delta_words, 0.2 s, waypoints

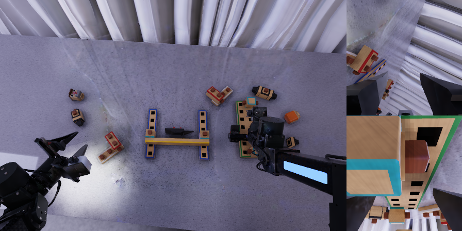R 261 687 260, 4 77 64, -100 0 6, 83. L -290 557 178, 33 36 87, -23 -86 45, 53. Camera 709, -2 91 42, 100 2 0

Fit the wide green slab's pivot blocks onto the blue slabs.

R down 4 away 5 tipaway 0 open 1 L right 0 open 1
